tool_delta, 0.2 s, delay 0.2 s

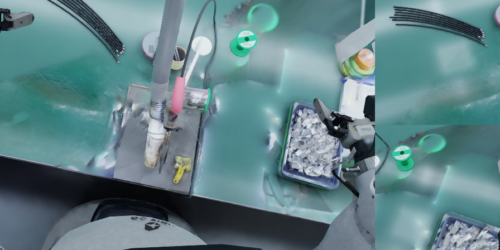R 422 593 236, -8 27 96, 100 0 9, 126. L -250 556 368, 36 59 72, 90 -3 -43, 126. Camera 859, 15 95 26, 99 -15 0

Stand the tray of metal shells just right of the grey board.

R503509490497494502500 L496509498501497499500
